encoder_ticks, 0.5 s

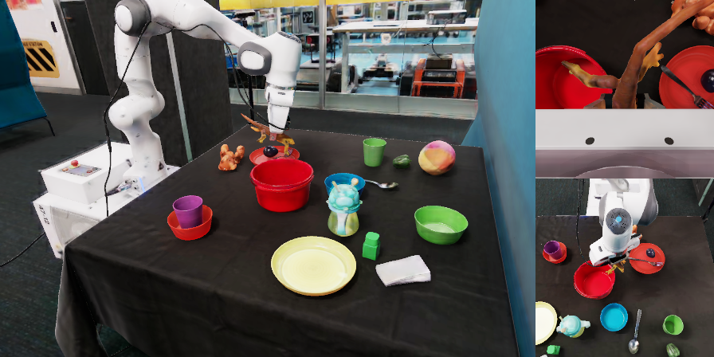R joints 11 7 -12 -111 -4 109 19, 548 -17 171, -19 -10 -98, -47 88 0, 27. Camera 992 -922 541, -41 79 -46, 90 43 -6
2173,2127,1916,780,2000,3288,2262,27

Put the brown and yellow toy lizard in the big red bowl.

2132,2267,1894,959,1992,3205,2195,0
